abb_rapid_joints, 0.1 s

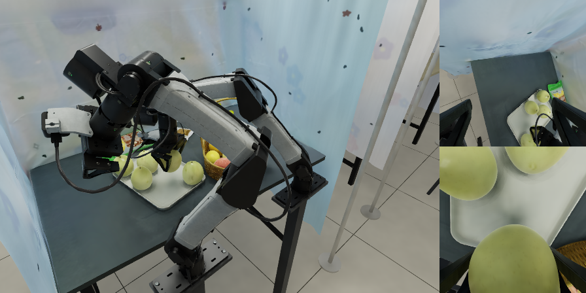R joints 42 129 117 -76 -2 15, 327 76 101, 1 4 -100, 46 -89 -3, 76. L joints 36 58 92 -83 -1 -41, 167 354 360, 52 40 -76, 85 -32 42, 98. Camera -384 459 719, 62 -53 -58, -65 -76 -1
T_ROB_R: MoveAbsJ [42.4,129.5,117.3,-76.1,-1.6,15.1], vmax, fine, tool0;
T_ROB_R: g_MoveTo 75.5;
T_ROB_L: MoveAbsJ [35.6,57.8,92.1,-83.2,-1.1,-40.8], vmax, fine, tool0;
T_ROB_L: g_MoveTo 98.0;

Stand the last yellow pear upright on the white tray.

T_ROB_R: MoveAbsJ [43.4,130.7,114.4,-69.4,-0.8,17.2], vmax, fine, tool0;
T_ROB_R: g_MoveTo 65.3;
